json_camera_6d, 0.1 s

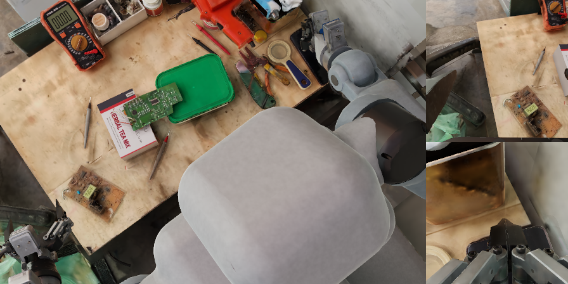R 238 -313 1411, -24 -53 81, 94 -33 6, 0. L -372 140 1100, -32 -66 68, 92 -40 4, 101. Camera 1368, 0 -15 -99
{"right": {"position": [0.238, -0.313, 1.411], "rotation": [-0.237, -0.780, -0.579, 0.942, -0.329, 0.058], "gripper": 0.000}, "left": {"position": [-0.372, 0.140, 1.100], "rotation": [-0.248, -0.639, -0.728, 0.915, -0.401, 0.040], "gripper": 0.101}}

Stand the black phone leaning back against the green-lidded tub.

{"right": {"position": [0.238, -0.313, 1.412], "rotation": [-0.241, -0.778, -0.580, 0.941, -0.333, 0.055], "gripper": 0.000}, "left": {"position": [-0.372, 0.140, 1.100], "rotation": [-0.248, -0.639, -0.728, 0.915, -0.401, 0.040], "gripper": 0.101}}
